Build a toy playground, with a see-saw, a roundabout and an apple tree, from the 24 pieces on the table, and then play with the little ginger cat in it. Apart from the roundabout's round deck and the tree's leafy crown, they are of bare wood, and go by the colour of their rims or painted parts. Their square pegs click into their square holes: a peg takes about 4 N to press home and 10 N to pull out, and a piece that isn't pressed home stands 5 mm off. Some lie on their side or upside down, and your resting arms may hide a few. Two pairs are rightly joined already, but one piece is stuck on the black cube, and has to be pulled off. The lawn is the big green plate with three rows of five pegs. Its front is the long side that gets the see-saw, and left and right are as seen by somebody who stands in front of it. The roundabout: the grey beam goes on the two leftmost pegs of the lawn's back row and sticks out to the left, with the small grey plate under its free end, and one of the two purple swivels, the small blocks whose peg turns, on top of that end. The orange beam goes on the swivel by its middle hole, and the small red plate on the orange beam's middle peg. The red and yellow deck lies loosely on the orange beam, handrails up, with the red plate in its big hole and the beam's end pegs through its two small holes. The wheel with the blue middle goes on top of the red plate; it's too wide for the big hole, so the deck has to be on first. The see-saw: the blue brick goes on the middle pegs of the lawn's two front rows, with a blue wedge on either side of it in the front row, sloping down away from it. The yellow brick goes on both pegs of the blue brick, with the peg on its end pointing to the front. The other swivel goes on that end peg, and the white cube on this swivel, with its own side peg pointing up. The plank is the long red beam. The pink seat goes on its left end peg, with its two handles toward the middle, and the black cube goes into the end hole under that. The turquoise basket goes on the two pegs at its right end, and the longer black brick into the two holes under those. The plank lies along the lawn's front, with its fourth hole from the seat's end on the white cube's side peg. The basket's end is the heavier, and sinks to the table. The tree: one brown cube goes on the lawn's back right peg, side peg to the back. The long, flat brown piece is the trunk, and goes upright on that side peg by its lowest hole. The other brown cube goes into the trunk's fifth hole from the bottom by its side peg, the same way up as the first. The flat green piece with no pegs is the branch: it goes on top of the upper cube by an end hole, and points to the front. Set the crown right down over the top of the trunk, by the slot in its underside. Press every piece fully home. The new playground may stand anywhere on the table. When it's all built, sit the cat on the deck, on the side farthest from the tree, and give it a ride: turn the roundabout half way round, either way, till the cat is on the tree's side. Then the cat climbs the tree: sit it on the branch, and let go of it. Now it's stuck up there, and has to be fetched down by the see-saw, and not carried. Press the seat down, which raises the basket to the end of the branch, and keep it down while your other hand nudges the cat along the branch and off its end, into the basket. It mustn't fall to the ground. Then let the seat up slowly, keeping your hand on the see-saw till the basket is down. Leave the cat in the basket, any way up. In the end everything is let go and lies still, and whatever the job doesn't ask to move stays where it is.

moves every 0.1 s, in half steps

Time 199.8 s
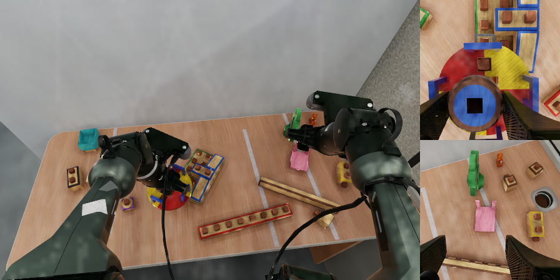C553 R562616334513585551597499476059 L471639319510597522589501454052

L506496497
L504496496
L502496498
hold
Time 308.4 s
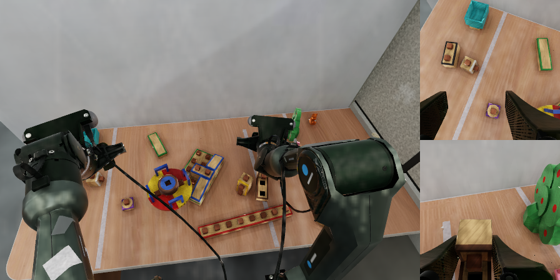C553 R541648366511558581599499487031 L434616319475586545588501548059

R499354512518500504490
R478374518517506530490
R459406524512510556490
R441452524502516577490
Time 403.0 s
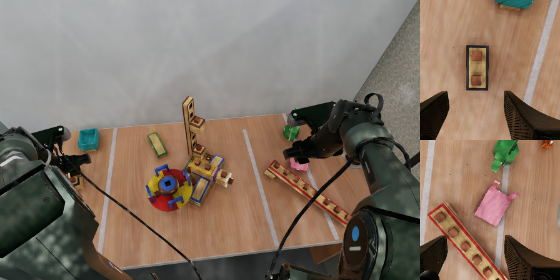C553 R564631336503595531598492517057 L404646327489597523592501538056

R569432475530578501500 L491544511
R561438472530572503500 L497530510
R557442472530566503500 L499522506
R547452475526554503500 L502516504
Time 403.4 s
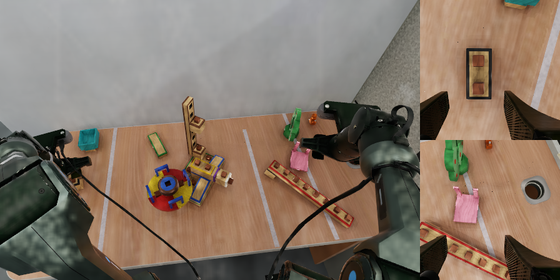C553 R573623331515590542597495476057 L403650328490597523593501538056

R538456480522546500500 L504512502
R530466485518534500500 L504510500
R525470489514526500500 L506510501
R519478492510516497500 L506510501
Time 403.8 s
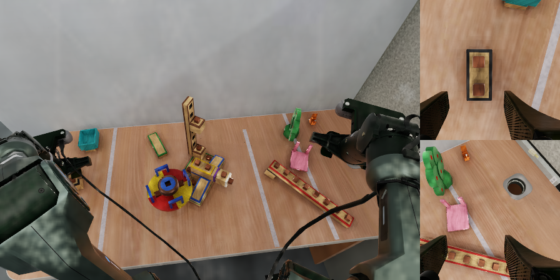C553 R576618328521586546591500458057 L403650328490597523593501538056

R515482494506512497500 L506510501
R512486497504506496500 L504508500
R510488499504504496500 L504506498
R508488499 L502504498
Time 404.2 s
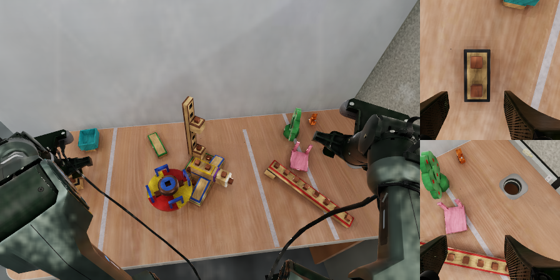C553 R577618328522586546589501455057 L403651328491597523593500538056

R508488501
R508488501
R506490503
R504492502
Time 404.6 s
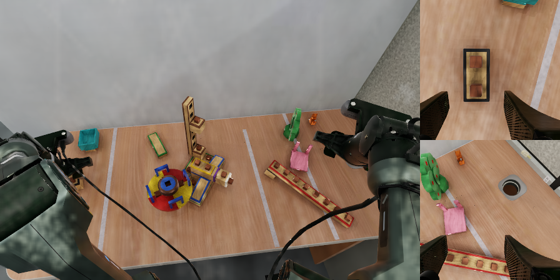C553 R578617328523585547589501455057 L403651328491597523593500537056

R504492502
R502494502
R502496502
R502496502
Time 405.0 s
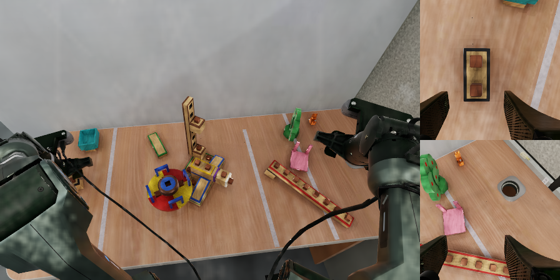C553 R578617328524585547589500455057 L403651328491597523593500538056

hold
hold
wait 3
L498508502
L496518502500502502500
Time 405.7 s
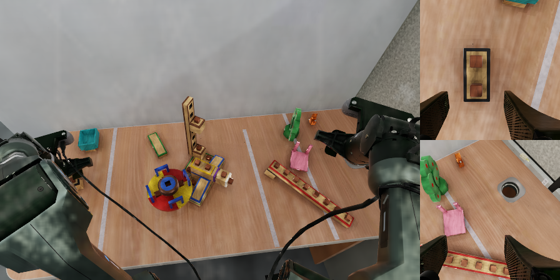C553 R578616328524585548589500455057 L403652328491597523593500537056

L495530506
L495538510
L495538511
L497534512
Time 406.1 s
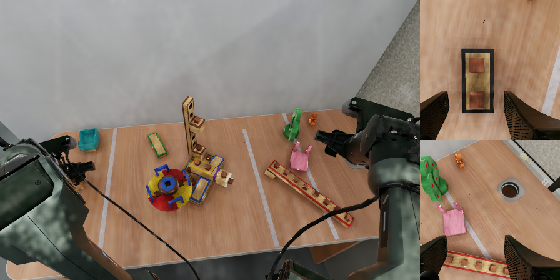C553 R578616328524585548589500455057 L402658329491597522593500537056

L497522510
L499514508
L501506506502502500460
L501502506502502500460
